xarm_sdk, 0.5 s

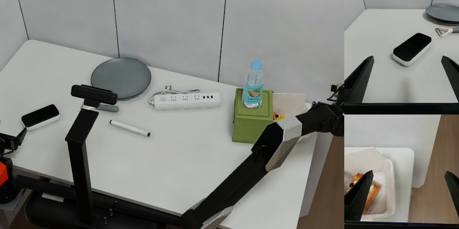R 488 -623 147, 86 18 -48, 12 -98 -17, 94. L 117 336 95, 99 4 -11, 4 -100 0, 94. Camera -853 -555 1437, 65 23 -73, 33 -94 0
right.set_servo_cartesian([488.4, -622.6, 147.4, -160.8, -59.7, -9.9])
right.set_gripper_position(850)
left.set_servo_cartesian([117.3, 336.0, 95.4, -178.1, -83.7, 0.5])
left.set_gripper_position(850)

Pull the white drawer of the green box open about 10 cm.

right.set_servo_cartesian([488.1, -621.8, 148.2, -160.6, -59.5, -9.7])
